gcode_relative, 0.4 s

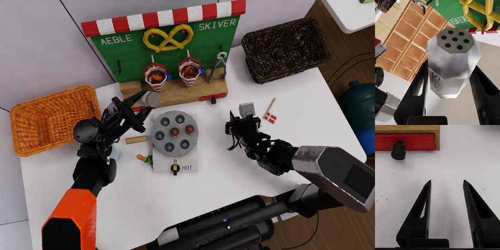R 354 -226 51, 86 -14 -49, -16 -99 0, 34. L 422 49 252, 42 -91 1, 57 27 78, 41. Camera 158 28 845, 26 -9 -96, -33 -95 0

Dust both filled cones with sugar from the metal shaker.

T1 G91 G1 X0.0 Y0.0 Z0.0 A0.0 B0.0 C0.0 S32.6
T2 G91 G1 X19.9 Y-38.1 Z-11.8 A-6.6 B7.9 C-11.1 S0.0
